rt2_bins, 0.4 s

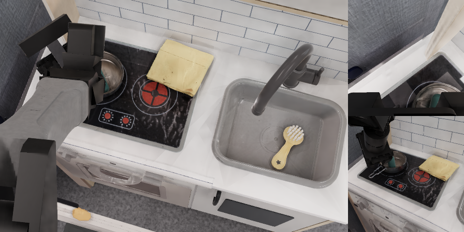R 368 116 22, 36 52 -77, 81 -59 -1, 29. Camera 97 -156 841, 31 9 -95, 27 -96 0

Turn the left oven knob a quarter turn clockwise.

0 120 125 155 125 127 112 157
